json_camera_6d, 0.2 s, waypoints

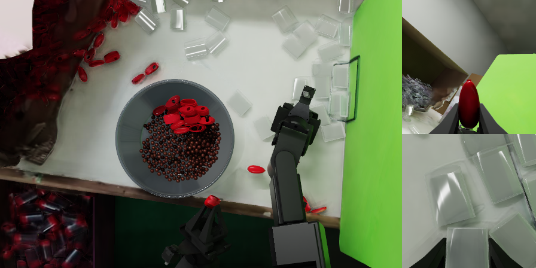R 242 -58 1286, 28 -45 85, 93 34 -13, 37. L 23 148 1065, 18 -84 -50, 64 49 -59, 18. Camera 1298, 0 -6 -100
{"right": {"position": [0.242, -0.058, 1.286], "rotation": [0.233, -0.826, -0.514, 0.931, 0.341, -0.126], "gripper": 0.037}, "left": {"position": [0.023, 0.148, 1.065], "rotation": [-0.747, 0.216, -0.629, 0.640, 0.490, -0.592], "gripper": 0.018}}

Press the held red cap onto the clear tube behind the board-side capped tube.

{"right": {"position": [0.237, -0.057, 1.278], "rotation": [0.232, -0.829, -0.509, 0.934, 0.336, -0.121], "gripper": 0.031}, "left": {"position": [0.023, 0.148, 1.065], "rotation": [-0.747, 0.216, -0.629, 0.640, 0.490, -0.592], "gripper": 0.011}}
